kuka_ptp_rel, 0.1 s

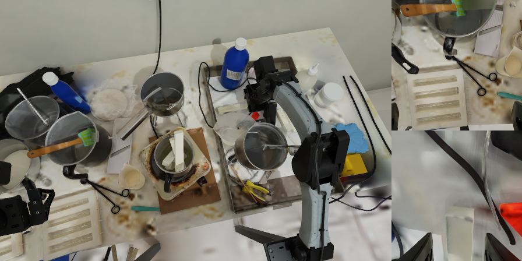R joints 1 142 125 -59 -4 89, 540 -293 41, 25 7 -96, -97 -2 -25, 44. L joints 13 78 99 -84 7 12, 278 354 310, 46 -1 -89, -1 -100 1, 98. Camera 180 4 794, 35 -8 -93, -20 -98 1

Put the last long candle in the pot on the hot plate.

R: PTP_REL {A1 -0.06, A2 0.09, A3 0.01, A4 0.07, A5 -0.01, A6 -0.06}
R: GRIP(44.1)
L: GRIP(98.2)
